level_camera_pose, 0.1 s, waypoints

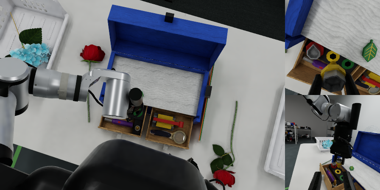R 72 854 -42, -75 -9 65, 66 -12 74, 37. L -65 957 142, 1 100 0, 95 -1 30, 39. Camera 1071, 0 98 19, 100 0 0
R518714239425491565566488574037 L484739286501600500595499530039

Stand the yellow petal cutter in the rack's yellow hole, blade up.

R518714240425492565566488574038 L484740285500600500596500530000
